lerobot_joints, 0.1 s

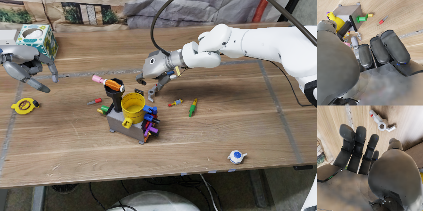R joints 42 -24 -138 -66 -15 28 -14, 610 -22 110, -23 24 -94, 53 84 9, 38, tips -71 139 237, -72 188 234, -92 134 186, -105 129 163, -107 127 139. L joints 13 81 43 -96 -28 -11 -48, 497 267 281, -39 -38 -84, 92 -18 -34, 39, tips -74 136 220, -73 187 220, -36 153 135, -15 153 131, 1 157 123. Camera 23 -17 876, 55 -3 -84, -5 -100 0
{"right_j1.pos": 42.3, "right_j2.pos": -24.4, "right_j3.pos": -138.2, "right_j4.pos": -66.2, "right_j5.pos": -15.1, "right_j6.pos": 27.6, "right_j7.pos": -14.2, "right_grip.pos": 40, "right_thumb_x.pos": -70.8, "right_thumb_y.pos": 138.8, "right_thumb_z.pos": 236.8, "right_index_x.pos": -72.2, "right_index_y.pos": 188.4, "right_index_z.pos": 234.3, "right_middle_x.pos": -91.8, "right_middle_y.pos": 134.0, "right_middle_z.pos": 185.8, "right_ring_x.pos": -105.1, "right_ring_y.pos": 129.3, "right_ring_z.pos": 162.5, "right_little_x.pos": -107.3, "right_little_y.pos": 127.3, "right_little_z.pos": 139.0, "left_j1.pos": 12.8, "left_j2.pos": 80.8, "left_j3.pos": 43.2, "left_j4.pos": -96.0, "left_j5.pos": -28.2, "left_j6.pos": -11.0, "left_j7.pos": -47.6, "left_grip.pos": 41, "left_thumb_x.pos": -74.1, "left_thumb_y.pos": 136.2, "left_thumb_z.pos": 219.8, "left_index_x.pos": -72.6, "left_index_y.pos": 187.2, "left_index_z.pos": 220.5, "left_middle_x.pos": -35.6, "left_middle_y.pos": 153.0, "left_middle_z.pos": 135.1, "left_ring_x.pos": -15.1, "left_ring_y.pos": 153.5, "left_ring_z.pos": 130.7, "left_little_x.pos": 1.2, "left_little_y.pos": 157.3, "left_little_z.pos": 123.1}

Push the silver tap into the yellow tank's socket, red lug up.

{"right_j1.pos": 42.3, "right_j2.pos": -22.0, "right_j3.pos": -138.6, "right_j4.pos": -65.7, "right_j5.pos": -15.9, "right_j6.pos": 25.9, "right_j7.pos": -12.1, "right_grip.pos": 44, "right_thumb_x.pos": -71.0, "right_thumb_y.pos": 139.4, "right_thumb_z.pos": 236.6, "right_index_x.pos": -72.2, "right_index_y.pos": 188.4, "right_index_z.pos": 234.3, "right_middle_x.pos": -91.8, "right_middle_y.pos": 134.0, "right_middle_z.pos": 185.8, "right_ring_x.pos": -105.0, "right_ring_y.pos": 129.3, "right_ring_z.pos": 162.4, "right_little_x.pos": -107.3, "right_little_y.pos": 127.3, "right_little_z.pos": 139.0, "left_j1.pos": 16.0, "left_j2.pos": 79.9, "left_j3.pos": 40.1, "left_j4.pos": -94.9, "left_j5.pos": -25.3, "left_j6.pos": -12.4, "left_j7.pos": -49.6, "left_grip.pos": 43, "left_thumb_x.pos": -74.0, "left_thumb_y.pos": 136.4, "left_thumb_z.pos": 219.7, "left_index_x.pos": -72.4, "left_index_y.pos": 186.8, "left_index_z.pos": 220.4, "left_middle_x.pos": -35.6, "left_middle_y.pos": 153.1, "left_middle_z.pos": 134.9, "left_ring_x.pos": -15.1, "left_ring_y.pos": 153.5, "left_ring_z.pos": 130.7, "left_little_x.pos": 1.2, "left_little_y.pos": 157.2, "left_little_z.pos": 123.2}
